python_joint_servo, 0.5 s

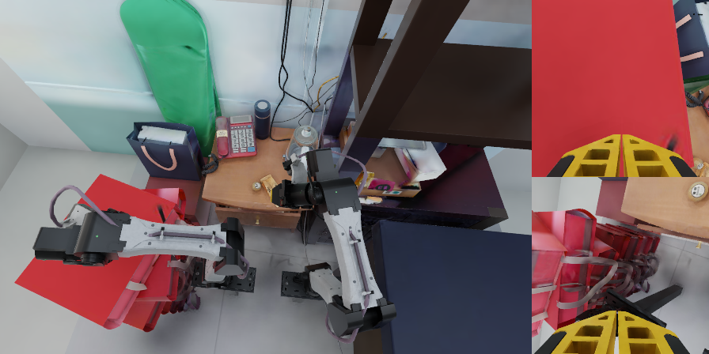R joints 16 64 78 -77 -35 15, 186 6 298, 19 66 -73, 24 -75 -62, 0. L joints 97 74 94 -90 32 18, 55 388 324, 48 37 -80, 87 -35 36, 0. Camera -124 17 986, 47 3 -88, 10 -99 2
right.servo_j([0.278, 1.117, 1.361, -1.350, -0.617, 0.266])
right.gripper.move(0.000)
left.servo_j([1.698, 1.287, 1.644, -1.577, 0.550, 0.319])
left.gripper.move(0.000)

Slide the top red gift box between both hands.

right.servo_j([0.494, 1.320, 1.437, -1.215, -0.690, 0.459])
left.servo_j([1.904, 1.364, 1.682, -1.584, 0.667, 0.337])
